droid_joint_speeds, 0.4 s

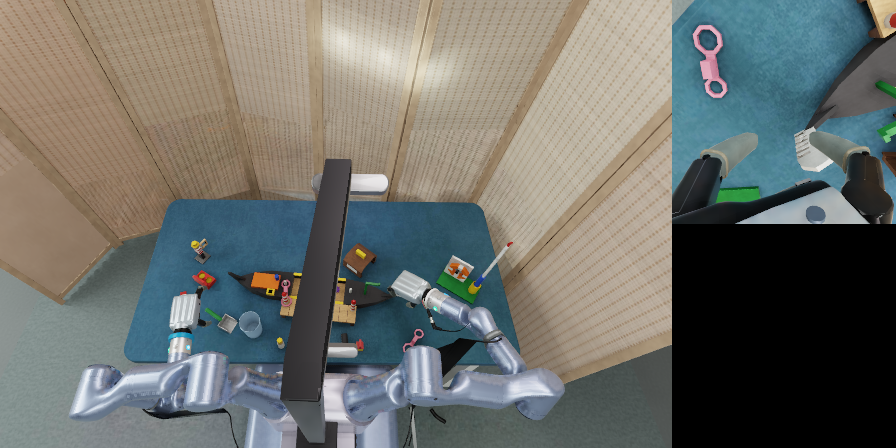R joints -6 -68 69 -106 -36 -27 -92, 315 -260 159, 0 0 -100, 62 79 0, 41, tips 3 68 132, 5 130 140, -7 87 84, -25 86 81, -44 91 80. L joints 5 -67 -2 -112 87 91 23, 274 377 172, 46 -27 -85, 89 20 42, 98, tips -2 38 136, -2 153 144, 11 83 87, 29 83 82, 48 89 80. Camera -164 -31 1333, 55 0 -83, 2 -100 2

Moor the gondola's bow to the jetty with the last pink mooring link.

[-0.32, -0.35, 0.09, 0.36, -0.05, -0.48, -0.45, 0.61, 0.000, 0.000, 0.000, 0.000, 0.000, 0.000, 0.000, 0.000, 0.000, 0.000, 0.000, 0.000, 0.000, 0.000, 0.000, 0.00, 0.00, 0.00, 0.00, 0.00, 0.00, 0.00, 0.00, 0.000, 0.000, 0.000, 0.000, 0.000, 0.000, 0.000, 0.000, 0.000, 0.000, 0.000, 0.000, 0.000, 0.000, 0.000]
